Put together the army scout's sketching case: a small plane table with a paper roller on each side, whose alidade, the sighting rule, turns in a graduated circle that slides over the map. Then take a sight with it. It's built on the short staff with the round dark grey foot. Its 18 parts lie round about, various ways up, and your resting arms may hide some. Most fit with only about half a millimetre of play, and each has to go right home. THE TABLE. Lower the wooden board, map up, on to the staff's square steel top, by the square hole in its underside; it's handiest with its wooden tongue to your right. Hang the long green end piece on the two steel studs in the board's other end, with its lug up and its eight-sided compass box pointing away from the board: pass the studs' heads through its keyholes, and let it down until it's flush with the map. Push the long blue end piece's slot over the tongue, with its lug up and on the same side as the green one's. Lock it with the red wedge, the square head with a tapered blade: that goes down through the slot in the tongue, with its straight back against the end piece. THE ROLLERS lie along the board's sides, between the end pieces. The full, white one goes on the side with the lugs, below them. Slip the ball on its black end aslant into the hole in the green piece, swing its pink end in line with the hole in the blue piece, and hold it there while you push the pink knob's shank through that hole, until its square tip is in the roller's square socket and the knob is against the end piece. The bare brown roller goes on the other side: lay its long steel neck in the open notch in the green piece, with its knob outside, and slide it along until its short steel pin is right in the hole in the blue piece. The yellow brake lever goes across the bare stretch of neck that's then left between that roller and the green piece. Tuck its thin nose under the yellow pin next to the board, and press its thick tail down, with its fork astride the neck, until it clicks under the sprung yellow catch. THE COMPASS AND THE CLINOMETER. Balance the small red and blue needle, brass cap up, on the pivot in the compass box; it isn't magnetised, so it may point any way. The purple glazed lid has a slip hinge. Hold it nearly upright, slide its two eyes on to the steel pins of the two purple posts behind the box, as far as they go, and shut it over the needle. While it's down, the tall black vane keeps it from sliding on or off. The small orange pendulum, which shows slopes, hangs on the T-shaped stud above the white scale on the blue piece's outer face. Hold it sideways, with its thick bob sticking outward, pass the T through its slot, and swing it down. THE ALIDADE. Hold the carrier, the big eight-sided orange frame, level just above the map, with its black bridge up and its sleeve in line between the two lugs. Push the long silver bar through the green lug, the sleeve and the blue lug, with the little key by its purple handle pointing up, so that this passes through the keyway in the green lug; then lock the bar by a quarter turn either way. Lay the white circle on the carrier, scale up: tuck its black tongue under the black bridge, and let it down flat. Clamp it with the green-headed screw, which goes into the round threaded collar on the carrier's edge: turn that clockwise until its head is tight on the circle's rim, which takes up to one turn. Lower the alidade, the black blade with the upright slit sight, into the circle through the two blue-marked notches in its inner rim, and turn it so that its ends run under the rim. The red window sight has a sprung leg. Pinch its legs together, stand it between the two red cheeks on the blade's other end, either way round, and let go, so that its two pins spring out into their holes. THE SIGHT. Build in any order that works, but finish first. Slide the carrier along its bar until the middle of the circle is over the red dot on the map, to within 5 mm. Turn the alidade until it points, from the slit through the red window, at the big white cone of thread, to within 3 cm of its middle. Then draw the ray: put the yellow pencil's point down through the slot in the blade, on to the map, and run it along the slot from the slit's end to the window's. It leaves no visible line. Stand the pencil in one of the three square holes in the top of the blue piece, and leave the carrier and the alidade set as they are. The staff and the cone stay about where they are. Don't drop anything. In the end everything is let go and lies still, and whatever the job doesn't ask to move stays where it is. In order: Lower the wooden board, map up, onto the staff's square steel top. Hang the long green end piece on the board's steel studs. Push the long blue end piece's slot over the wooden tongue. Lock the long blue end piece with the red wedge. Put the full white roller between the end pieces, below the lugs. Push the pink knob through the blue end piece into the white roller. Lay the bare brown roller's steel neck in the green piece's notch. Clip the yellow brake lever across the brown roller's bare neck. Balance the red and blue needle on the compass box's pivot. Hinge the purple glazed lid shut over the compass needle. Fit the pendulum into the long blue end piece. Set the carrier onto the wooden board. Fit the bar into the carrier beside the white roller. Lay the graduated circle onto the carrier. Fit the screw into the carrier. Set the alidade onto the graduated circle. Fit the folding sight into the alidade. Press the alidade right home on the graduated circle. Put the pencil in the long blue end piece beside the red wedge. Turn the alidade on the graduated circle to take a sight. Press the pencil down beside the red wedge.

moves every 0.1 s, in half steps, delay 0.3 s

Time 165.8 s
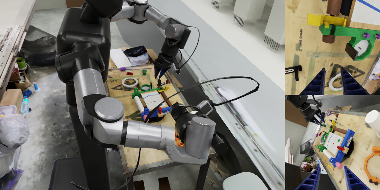C538 R534660431498538593555578470039e477617372 L519693536471595491420470448026e495611583

L410526561513478499500
L408524557512478500500
L408524557512476500500
L409524560512476500500e424494543
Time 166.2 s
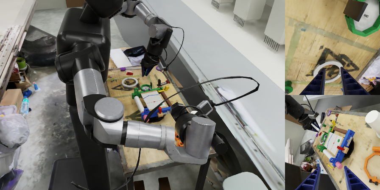C538 R534660431498538593555578470039e477617372 L501698549474596494430477432026e482609597

L408524557510476499500e422492540
L409524555510476499500
L408522557512476500500
L408522557512476500500
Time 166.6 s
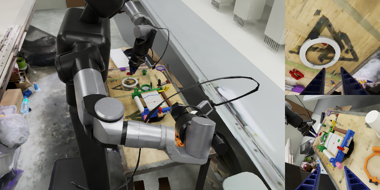C538 R534660431498538593555578470039e477617372 L481704564476597498447486417026e466605608

L408522557512476500500
L409522555511476502500
L413522553509476501500
L431516541507482500500
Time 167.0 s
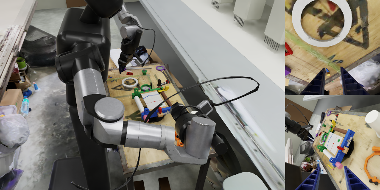C538 R534660431498538593555578470039e477617372 L466708575478597502460493408026e452600612

L444512531506486502500
L472506513502492501500
L488502504
hold
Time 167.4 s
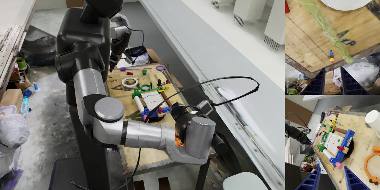C538 R534660431498538593555578470039e477617372 L451712585477597505475499403026e442594612

hold
hold
L495522504
L491542503
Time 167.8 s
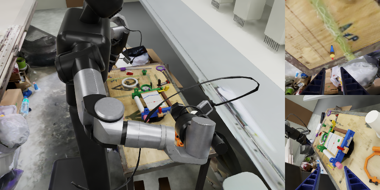C538 R534660431498538593555578470039e477617372 L448713586477597505477499403026e441594612

L486542500
L487536501
L492528502
L493524500
L497514498
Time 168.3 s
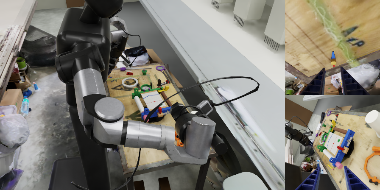C538 R534660431498538593555578470039e477617372 L447720587477597505477500403026e443598613

L497504498
hold
hold
L501502498501500503473
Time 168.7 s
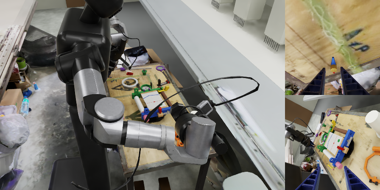C538 R534660431498538593555578470039e477617372 L446724587477597505477500403026e444601613

L501502498501500503473
L503500499500502500488
L503500499499502497491
L503500499499500497491
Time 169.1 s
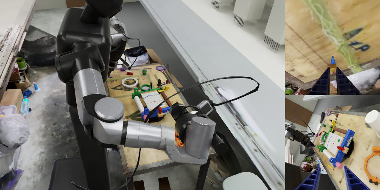C538 R534660431498538593555578470039e477617372 L445724587476597505477500403011e445602613

L503500499500500500491
hold
hold
hold
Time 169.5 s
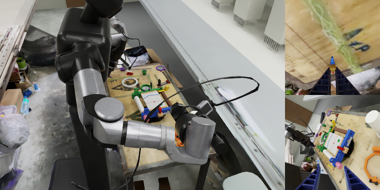C538 R534660431498538593555578470039e477617372 L445724587476597505477500403009e445601613

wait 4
L502470497
L504440493
L533440464
L560454437
L577464419497500498491
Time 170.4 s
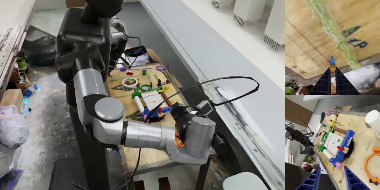C538 R534660431498538593555578470039e477617372 L446718587476597506477500403009e445600613

L579468420
L579470420
L579472423
L580472425e575550473
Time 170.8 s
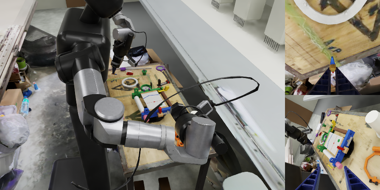C538 R534660431498538593555578470039e477617372 L457710575475597505478499402009e451601612

L580470425498498499491e572550466
L577472422
L579472423
L578470424
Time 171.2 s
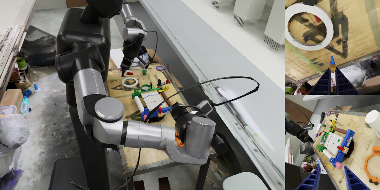C538 R534660431498538593555578470039e477617372 L474703556474597504478498402009e470611605

L578470424
L578470424501496498491
L578470424
L566484436
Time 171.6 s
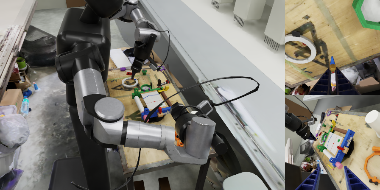C538 R534660431498538593555578470039e477617372 L488698542475597504478498402009e483616596

L554498447
L528518475
L508534495e505502492
L499526502e500498500
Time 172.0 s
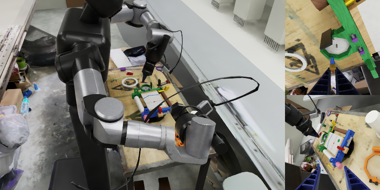C538 R534660431498538593555578470039e477617372 L504693526475597504479498402009e496618581

L501508503
hold
hold
hold
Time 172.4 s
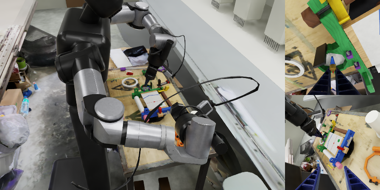C538 R534660431498538593555578470039e477617372 L504698525475597504480499402009e497618578

L500500500498500499491
L500500500498500496491
L499504502
L499508502
L499508502
L499508502e503490499
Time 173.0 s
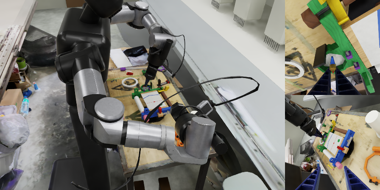C538 R534660431498538593555578470039e477617372 L505698525476597503479498402009e497618579

L499506502e504490498
L501504503
L502506501
L502508501
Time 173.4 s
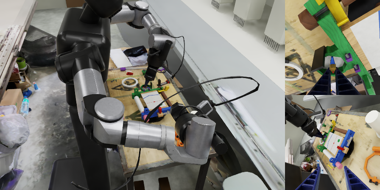C538 R534660431498538593555578470039e477617372 L504699525477597503479498402009e497618579

L499508502
L497510501
L500500500
L500500500
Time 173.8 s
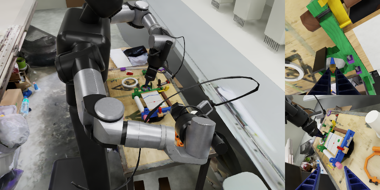C538 R534660431498538593555578470039e477617372 L505700525477597503480498402009e497618579

L500498500
hold
hold
hold
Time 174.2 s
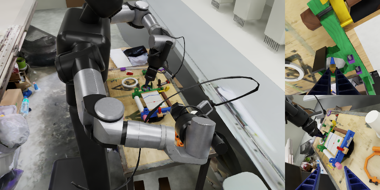C538 R534660431498538593555578470039e477617372 L505700525477597503480498402009e497618579

L500500500501502498491
L500500500501506498491
L500502500
hold
L500506500
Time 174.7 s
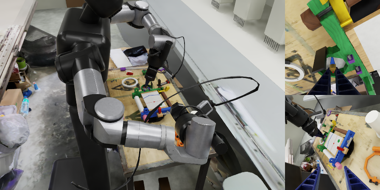C538 R534660431498538593555578470039e477617372 L505700525477597503479498402009e497618579

L500508500
L500506500
L500504500
hold
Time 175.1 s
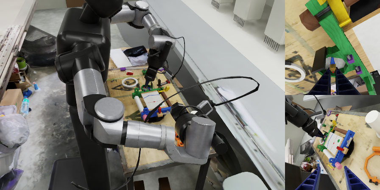C538 R534660431498538593555578470039e477617372 L505700525477597504477499403009e497618578

hold
hold
hold
hold
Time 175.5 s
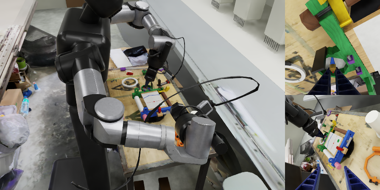C538 R534660431498538593555578470039e477617372 L505701525477597504477499403009e497618578

hold
L500496500
L499494502
L501490503
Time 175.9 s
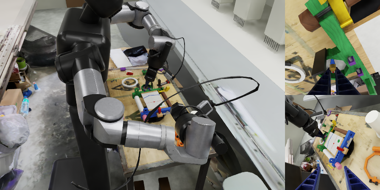C538 R534660431498538593555578470039e477617372 L505701525477597504477499403009e497618578

L501488503
L501492503
L499496502
hold
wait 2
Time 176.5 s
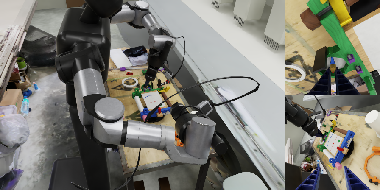C538 R534660431498538593555578470039e477617372 L505700525477597504477499403009e498617578

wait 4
L501500498503500499491
L502502497504502501491
L502504497
L503506499
L502508501
L500512500
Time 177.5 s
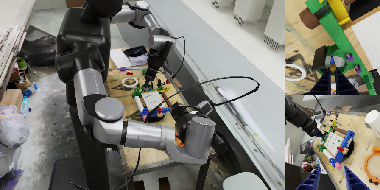C538 R534660431498538593555578470039e477617372 L505699525477597506476500403009e498617577

L500510500
L501506498
L501502498
hold
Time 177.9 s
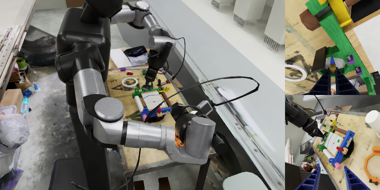C538 R534660431498538593555578470039e477617372 L505701525477597506476501403009e498618577

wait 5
L501502498498500499515
L501502498498500499515
L498500499500500500511
hold
hold
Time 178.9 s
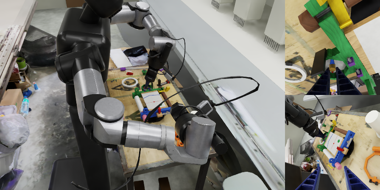C538 R534660431498538593555578470039e477617372 L505701525478597506476500403022e498618577

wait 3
L503490499
L504480501
L510466499
L512458500
L513456499
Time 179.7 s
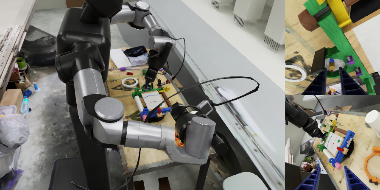C538 R534660431498538593555578470039e477617372 L505700525477597506476500403023e498617577

L513458499
L510476499e504474493
L506494502e503482495
L502502504
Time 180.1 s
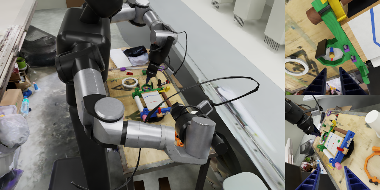C538 R534660431498538593555578470039e477617372 L507691525477597506476500403023e499613577

hold
hold
hold
L507506529500500493540
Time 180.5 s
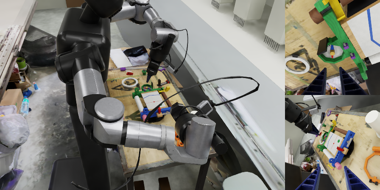C538 R534660431498538593555578470039e477617372 L508690525478597506476501403023e499610577

L512514558497500486540
L511524586496500481536
L512530599495500478516
L510530605495500478506
L510530605495500478500
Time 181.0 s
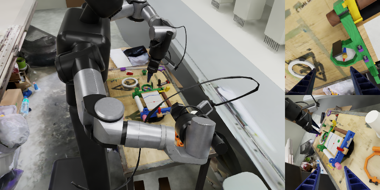C538 R534660431498538593555578470039e477617372 L511692533485599504477501403062e494609584

L510530605495500478500
L510530602493500478500
L509530604493500478500
L511530608495500478500e413486534
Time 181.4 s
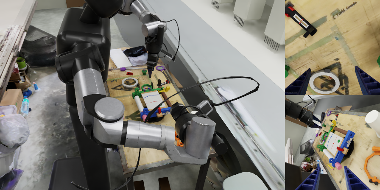C538 R534660431498538593555578470039e477617372 L515698555504600501477501403073e477606601

L512530606495498478500e424488525
L515530608494496477500
L513530611495498478500
L512530613495496478500
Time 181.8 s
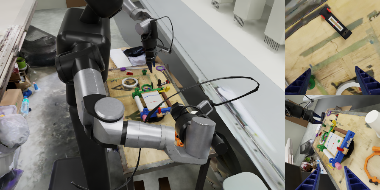C538 R534660431498538593555578470039e477617372 L519704579523597494476500403073e458602611

L513530609495496478500
L512530610497496479500
L509524589498496484500
L505520570499496487500
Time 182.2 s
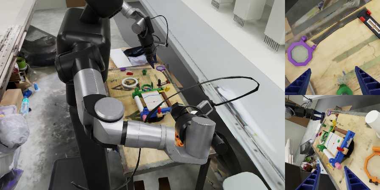C538 R534660431498538593555578470039e477617372 L523709598539592490475500403073e449600613

L505510532498498492500
L498506513
L502500497
hold
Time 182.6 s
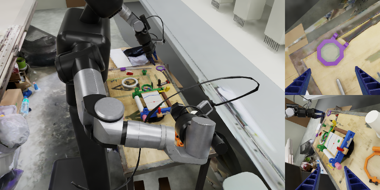C538 R534660431498538593555578470039e477617372 L525713614549586489477501403073e447603613

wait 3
L512520493498500503500
L523538491
L523538494501498503500
L517532499
L516524498
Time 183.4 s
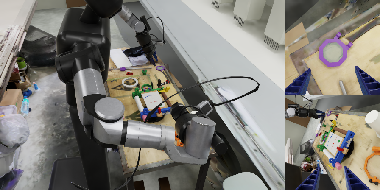C538 R534660431498538593555578470039e477617372 L527717613549587488477499403073e449607613

L512520500
L506512502
L502504501
hold
